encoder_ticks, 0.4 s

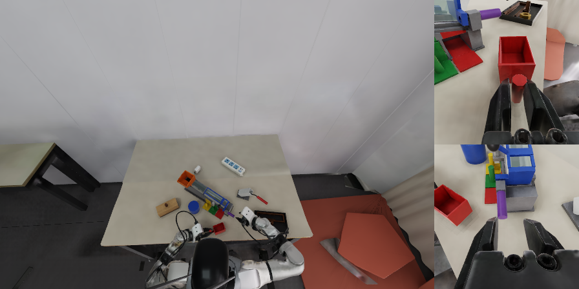R joints -34 -84 51 -17 65 8 23, 278 -121 88, 45 68 -57, 84 -55 0, 28. L joints 4 43 -17 -25 -24 17 -42, 206 34 45, 31 -88 -36, -94 -35 4, 13. Camera -47 -39 1093, 65 4 -76, 3 -100 -3
1660,1094,2624,1855,2790,2137,2304,28,2098,2535,1852,1767,1779,2241,1565,13

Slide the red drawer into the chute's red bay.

1764,919,2587,1806,2948,2009,2238,28,2140,2504,1885,1573,1733,2455,1782,0
